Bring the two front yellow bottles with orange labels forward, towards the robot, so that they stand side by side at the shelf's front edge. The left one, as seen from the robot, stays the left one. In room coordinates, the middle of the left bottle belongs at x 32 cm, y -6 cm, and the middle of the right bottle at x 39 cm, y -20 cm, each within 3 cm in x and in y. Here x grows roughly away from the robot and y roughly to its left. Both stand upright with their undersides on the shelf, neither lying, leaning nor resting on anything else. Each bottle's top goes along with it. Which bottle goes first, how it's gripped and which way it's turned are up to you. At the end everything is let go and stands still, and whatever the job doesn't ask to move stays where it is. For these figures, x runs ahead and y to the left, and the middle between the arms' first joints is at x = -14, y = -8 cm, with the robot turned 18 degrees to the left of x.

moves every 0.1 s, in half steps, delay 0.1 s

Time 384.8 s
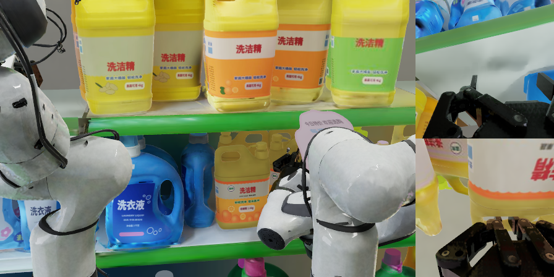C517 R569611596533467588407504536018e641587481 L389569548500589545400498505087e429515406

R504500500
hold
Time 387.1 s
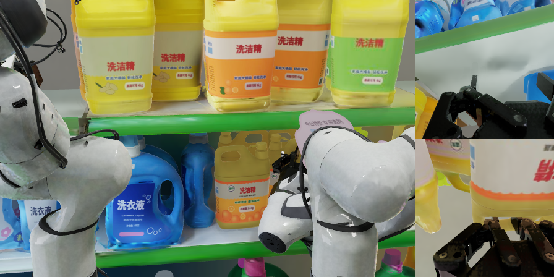C517 R569611595533464587407504537026e640581486 L389569548500589545400498505087e429515406

R500488498502498500514
R498488498502500498514
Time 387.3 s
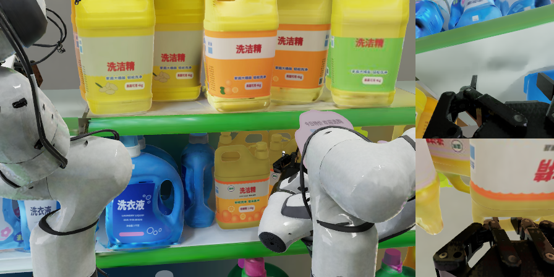C517 R569611595533464587407504537026e640581486 L389569548500589545400498505087e429515406

R498488498504500500513
R500488498504500500514
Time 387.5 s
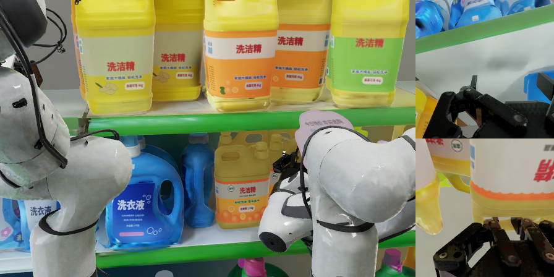C517 R569611595533464588407505536026e640581485 L389569548500589545400498505087e429515406

R500490498504500500513
R500490498502500500513
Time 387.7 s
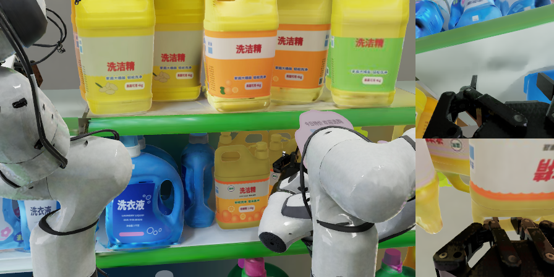C517 R569610595533464587407504536026e640581485 L389569548500589545400498505087e429515406

R500492500502500500514
R500494500502500500513
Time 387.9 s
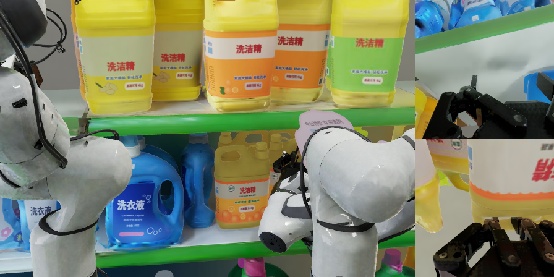C517 R569610595533464587407504536026e640581485 L389569548500589545400498505087e429515406

R500496502502500500514
R500496500502500500514
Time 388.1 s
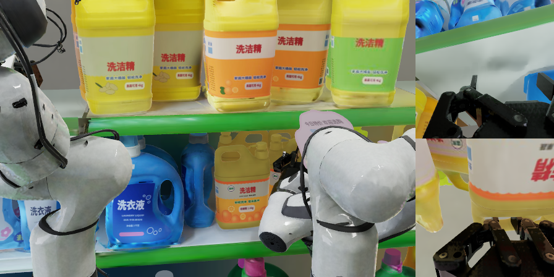C517 R569610595533463587407504537026e640581485 L389569548500589545400498505087e429515406

R500498500500500500514
R500498500500500500514
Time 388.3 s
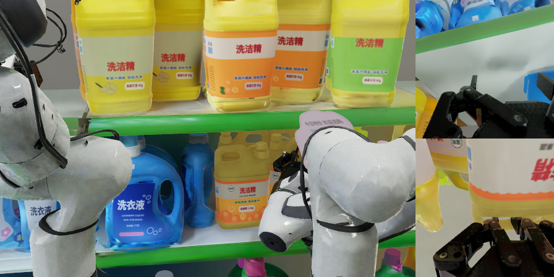C517 R569609595533463587407504537026e641581485 L389569548500589545400498505087e429515406

R500498500500500500514
R506498483502494498514
R514500463504488497514
R522500448506482497513
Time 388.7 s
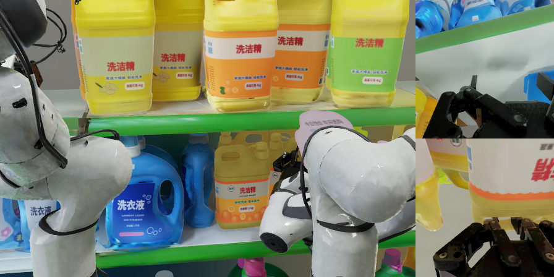C517 R569609592529461588406504533026e641578482 L389569548500589545400498505087e429515406

R529500445506480497513
R520498452504476498513
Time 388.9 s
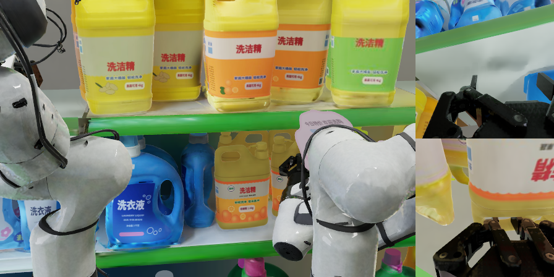C517 R572609587522459588404504526026e643572477 L389569548500589545400498505087e429515406

R515500459502474500513
R516498468500474500513
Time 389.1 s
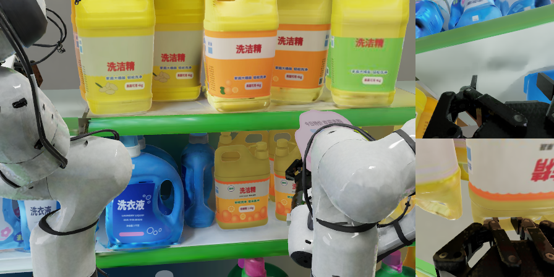C517 R573610583513458590401505517026e643564471 L389569548500589545400498505087e429515406

R519498472500474500513
R518500480498476502513e489442454
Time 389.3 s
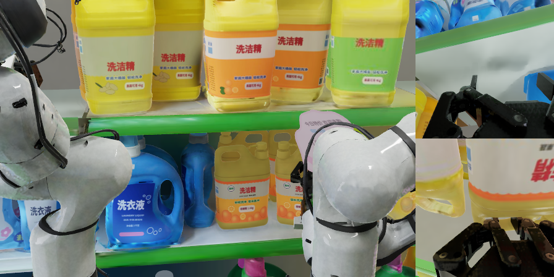C517 R574609580504458591400505507026e642557467 L389569548500589545400498505087e429515406

R518498484498480504513e489450458
R515498490498486504513
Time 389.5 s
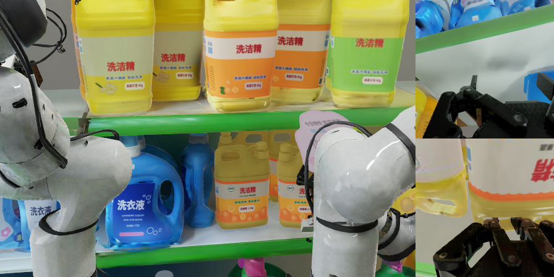C517 R575610578496459591400505498026e641551464 L389569548500589545400498505087e429515406

R515498494498490502513
R510500499498496502511
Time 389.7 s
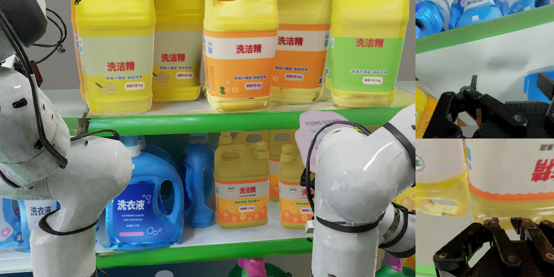C517 R576610577492460591400505494026e640548462 L389569548500589545400498505087e429515406

R510504501500500504511
R510506499
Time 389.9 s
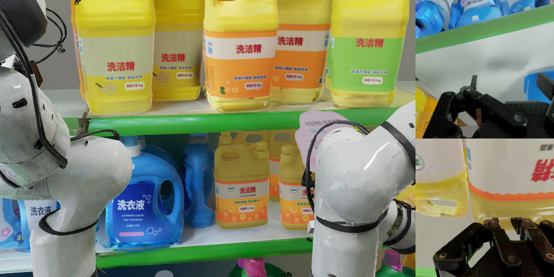C517 R576610577491461591400505493026e640547462 L389569548500589545400498505087e429515406

R510508499
R510506499498502500496
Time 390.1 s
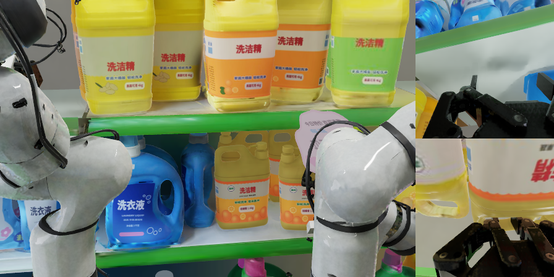C517 R576610577492460591400505493026e640548462 L389569548500589545400498505087e429515406

R510508501
R510508501494502499490e500496486
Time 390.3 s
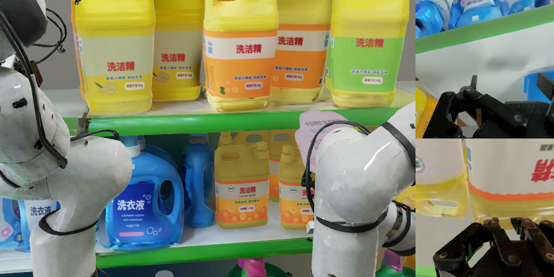C517 R576610577491460591400505493025e640548462 L389569548500589545400498505087e429515406

R512510499490504501492e496490481
R512512497486504502487
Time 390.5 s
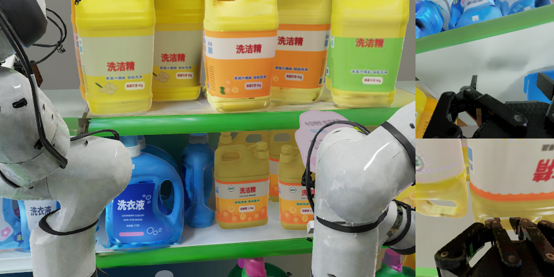C517 R576609578491462592400505493016e640547460 L389569548500589545400498505087e429515406

R510514497486502502493
R508512501490502501494
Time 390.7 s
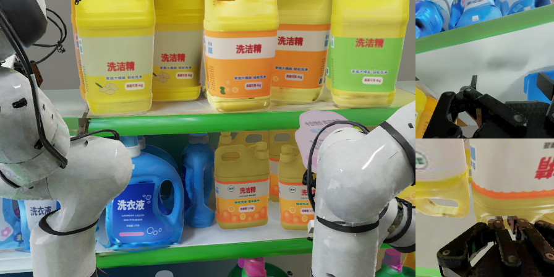C517 R576610577492465593400505493009e639545459 L389569548500589545400498505087e429515406

R510512503494502501500
R510512501
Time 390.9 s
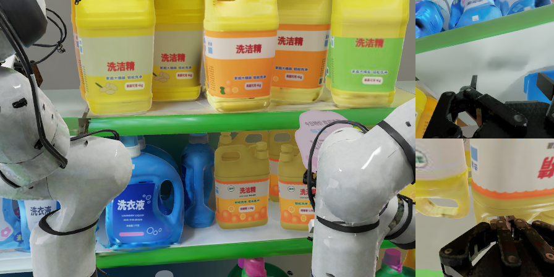C517 R576610577491466594400505492009e638543459 L389569548500589545400498505087e429515406

R512512501
R512512501
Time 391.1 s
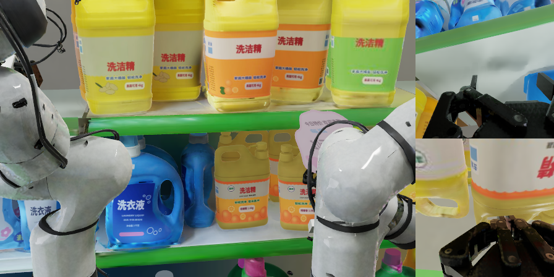C517 R576610577492466594400505493009e638543459 L389569548500589545400498505087e429515406

R508510501
R502506500
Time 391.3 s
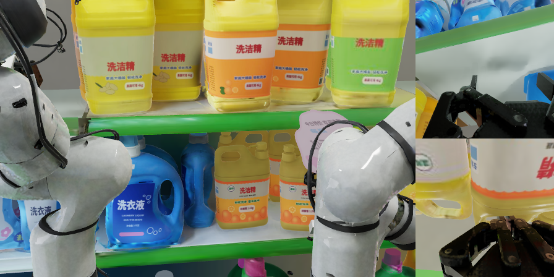C517 R577611577492467594400504493009e638543459 L389569548500589545400498505087e429515406

hold
hold
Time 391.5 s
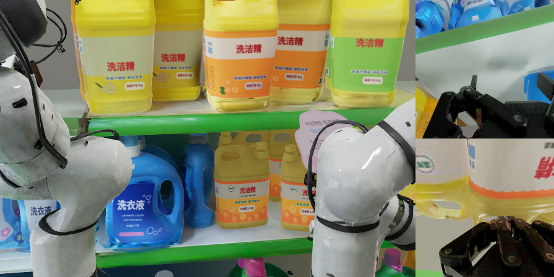C517 R577611577492467594400504493009e638543459 L389569548500589545400498505087e429515406

hold
hold
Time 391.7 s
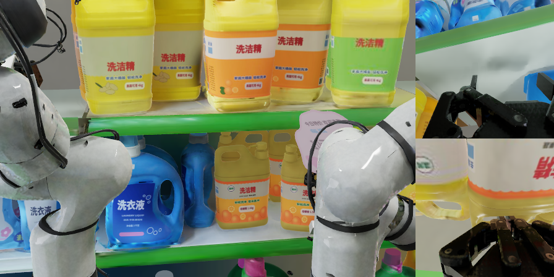C517 R577611577492467594400504493009e638543459 L389569548500589545400498505087e429515406

hold
R504502486504500500500
R503504472508500501500
R505510458508500501500
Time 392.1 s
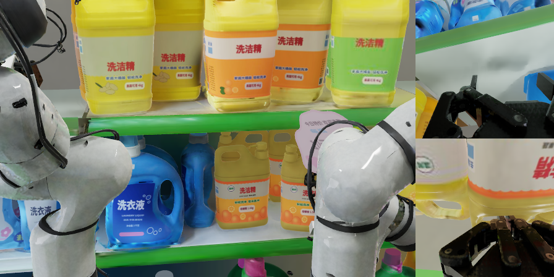C517 R577611575492465593400504493009e639545458 L389569548500589545400498505087e429515406

R506516452
R476524449500498500491
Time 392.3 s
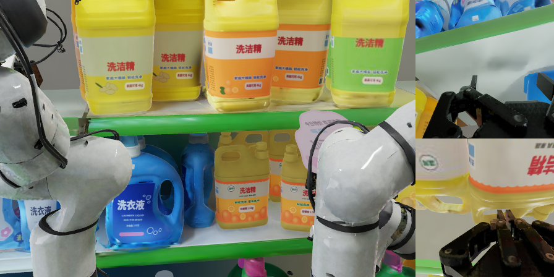C517 R578612571492463593400504493009e640546456 L389569548500589545400498505087e429515406

R448526445500496500491e517550478
R409518465496496502493e523568497
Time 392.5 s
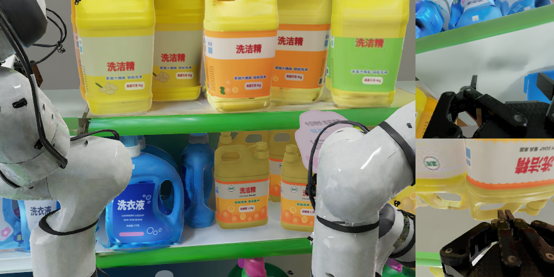C517 R572614565490463592400504491000e641551455 L389569548500589545400498505087e429515406

R397512486490498503500
R387500501486498500500
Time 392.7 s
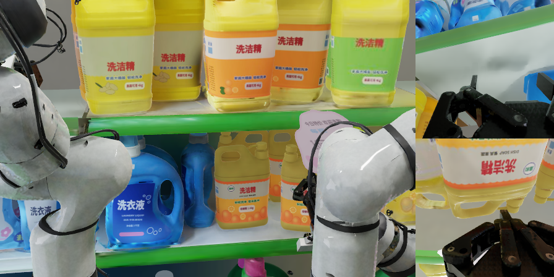C517 R562615563491465593400502491000e643557456 L389569548500589545400498505087e429515406

R388496511484498500500
R387496517482498500500e511590544
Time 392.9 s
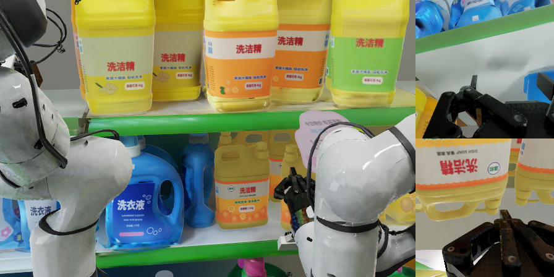C517 R550614564490470595401501489000e644564461 L389569548500589545400498505087e429515406

R389498515480500500500e505612541
R396498512482502500500
